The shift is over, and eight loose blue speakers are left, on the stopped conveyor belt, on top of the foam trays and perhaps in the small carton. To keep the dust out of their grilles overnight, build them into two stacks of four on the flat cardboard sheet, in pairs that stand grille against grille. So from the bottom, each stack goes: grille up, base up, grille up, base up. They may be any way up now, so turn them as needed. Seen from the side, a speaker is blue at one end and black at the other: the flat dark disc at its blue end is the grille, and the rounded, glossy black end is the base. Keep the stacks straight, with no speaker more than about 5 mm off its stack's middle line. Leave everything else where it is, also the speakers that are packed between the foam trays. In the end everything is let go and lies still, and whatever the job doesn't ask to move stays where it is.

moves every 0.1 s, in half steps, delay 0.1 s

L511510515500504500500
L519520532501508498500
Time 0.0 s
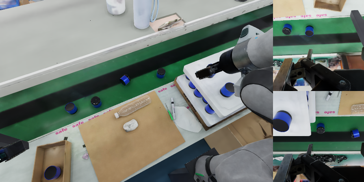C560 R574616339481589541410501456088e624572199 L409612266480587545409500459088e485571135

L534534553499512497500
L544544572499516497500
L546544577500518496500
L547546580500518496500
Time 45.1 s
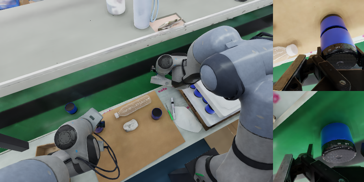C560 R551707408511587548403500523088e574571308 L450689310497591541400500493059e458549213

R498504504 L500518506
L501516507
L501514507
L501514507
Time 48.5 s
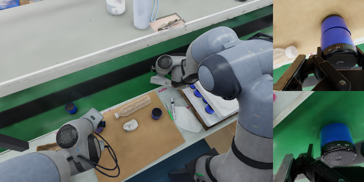C560 R550708408511587548403500523079e574572308 L450691311498591541400500494063e456550216

R501500498500500500460 L499500497500500500522
R501500498500500500460 L499500497500500500508
R501500498500500500460
R501500498500500500460
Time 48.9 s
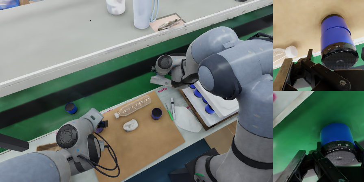C560 R550708408511587548403500523060e574572308 L450691311498591541400500494088e456550216

hold
hold
hold
hold
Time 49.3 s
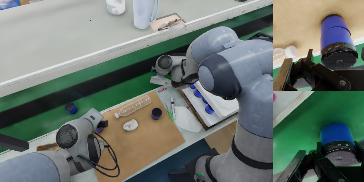C560 R550708408511587549403500523060e574572308 L450691311498591541400500494088e456550216

hold
R496482490 L500486496
R492464482 L499472493
R477444451503504499490 L495444496498498499500
R463424426503508499490 L490418498500496500500
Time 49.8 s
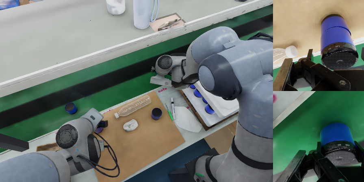C560 R550707408511587549403500523060e573570307 L450691311498591541400501494088e457550215

R460418410503512497490 L478416512501492498500
R465418401503514497490 L467426523503490499500
R472426400502514496490 L461444531502486496500
R488446426501510498490 L468466524502488496500
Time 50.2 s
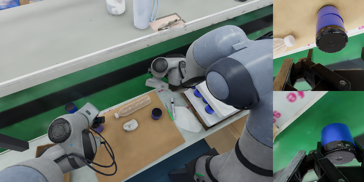C560 R543699397513586550404499526060e573563298 L447682313497591541400501492088e459547208

R493448428499510497490 L466482529499488497500
R498448428499512497490 L461492531499488497500
R495442418499514497490 L452500538499486497500
R493450432498512499490 L462504534499488497500
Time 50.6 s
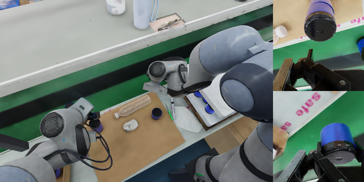C560 R540693387515586549405500530060e576557290 L441678317496591541401501487088e457547208

R497446425498512499490 L459514535499488497500
R501444420498512499490 L454518537499488497500
R503442410498514499490 L446520541499488497500
R502450427500510500490 L458516534499490497500
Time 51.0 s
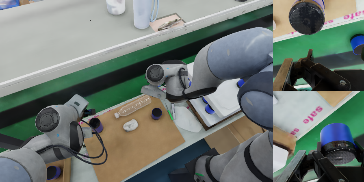C560 R539688377517586548406500534060e579553282 L434679321494591541401501483088e454549212

R503452421500510500490 L457520536499490497500
R503454415500512500490 L455524535500488500500
R503454404498514499490 L449528539500488500500
R502460423499510497490 L462522534500490500500
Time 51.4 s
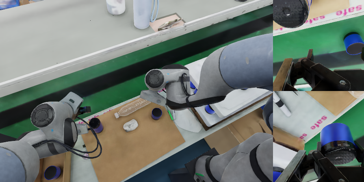C560 R539684366519586547408499538060e583549274 L427682324492591540402501479088e450550216

R503460421499510497490 L465526537501490498500
R502462416500510500490 L466528540501490498500
R502462406500512500490 L459530541502490501500
R502466423500510500490 L468524536502492501500
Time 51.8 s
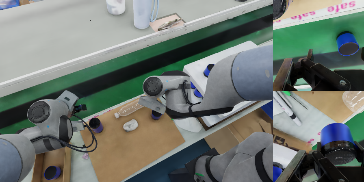C560 R538681355521586546409500542060e588547266 L420685327491592539403501475088e446553221

R501466418498510499490 L465528537502490501500
R500468416498510499490 L462528539502490501500
R499470413498510499490 L460528540502490501500
R499472424500508500490 L465526537502492501500
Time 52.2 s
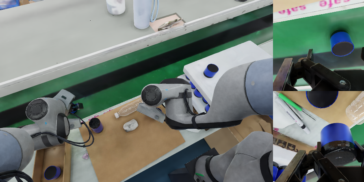C560 R537679343523586545411500546060e592546260 L414689330489592538404501472088e443556226

R499488439500506500490 L471528533502492501500
R502500453500506500490 L476528531502494501500
R505510463498506499490 L480526526502494501500
R501512470 L483522525502494501500
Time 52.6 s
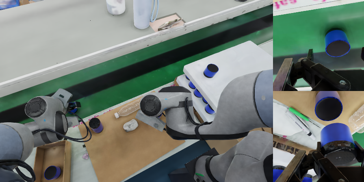C560 R537680335524586544412499548060e594545256 L409693333489592538405501470088e441559231

R497510477 L486518522504494502500
R493508480 L487514521503494503500
R490508483 L490514520
R489510485500502500490 L490512520
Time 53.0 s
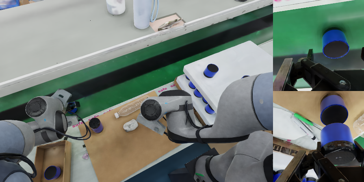C560 R538682331525587544413500550060e594545256 L407696334488592538405501468088e440561233

R487512484 L492512520
R488512488 L492510518
R486510492 L495508517
R486506496 L496506514
